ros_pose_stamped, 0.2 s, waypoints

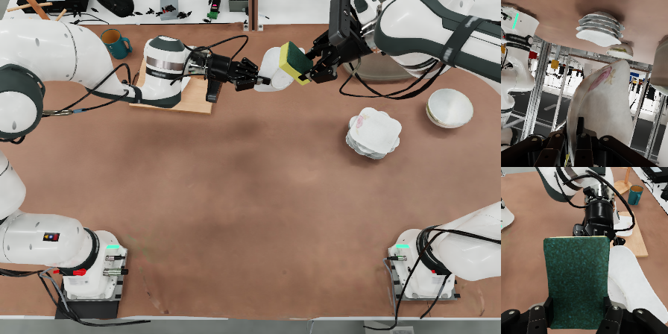R 422 -123 404, 9 69 -72, 99 -14 0, 54. L 468 -32 298, -19 -97 -13, 96 -15 -24, 10. Camera -92 7 1032, 36 1 -93, 0 -100 -1
right_pose: {position: {x: 0.4221, y: -0.1232, z: 0.4043}, orientation: {x: -0.700, y: -0.609, z: -0.280, w: 0.246}}
right_gripper: {position: 0.0537}
left_pose: {position: {x: 0.4682, y: -0.0318, z: 0.2981}, orientation: {x: 0.517, y: 0.547, z: -0.555, w: 0.355}}
left_gripper: {position: 0.0102}

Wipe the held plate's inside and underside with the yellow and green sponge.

right_pose: {position: {x: 0.3770, y: -0.0840, z: 0.3753}, orientation: {x: -0.705, y: -0.598, z: -0.289, w: 0.248}}
right_gripper: {position: 0.0135}
left_pose: {position: {x: 0.4681, y: -0.0328, z: 0.2918}, orientation: {x: 0.323, y: 0.613, z: -0.690, w: 0.209}}
left_gripper: {position: 0.0002}
